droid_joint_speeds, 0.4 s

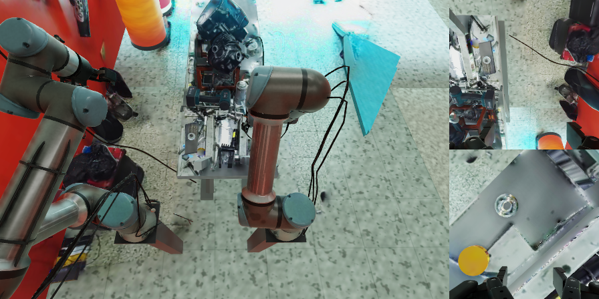R joints 86 -52 116 -153 -90 -47, 543 -204 92, 0 0 -100, -69 72 0, 60. L joints 73 -126 113 -103 -82 -16, 376 364 616, 46 0 -89, -1 100 -1, 87. Camera -189 -34 1203, 47 -2 -88, -1 -100 2

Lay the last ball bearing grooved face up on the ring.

[-0.27, -0.08, 0.20, -0.12, 0.00, -0.24, 0.32, 0.00, 0.00, 0.00, 0.00, 0.00, 0.00, 0.00]
